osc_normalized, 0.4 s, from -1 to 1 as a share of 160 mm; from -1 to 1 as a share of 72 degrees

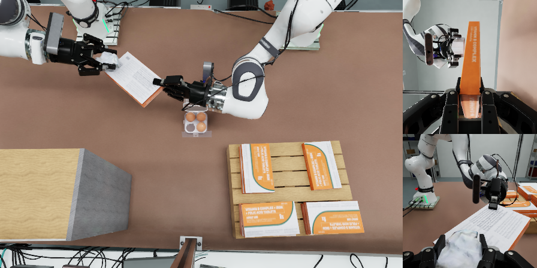R 412 -255 379, -5 94 -34, 100 5 -1, 51. L 475 -114 341, -22 -97 1, -1 -1 -100, 26. Camera 876 35 1040, -32 0 -95, -2 100 0

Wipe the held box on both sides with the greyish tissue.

[0.003, -0.004, 0.010, 0.000, 0.000, 0.000, 0.74, -0.002, -0.001, 0.000, 0.000, 0.000, 0.000, 1.00]
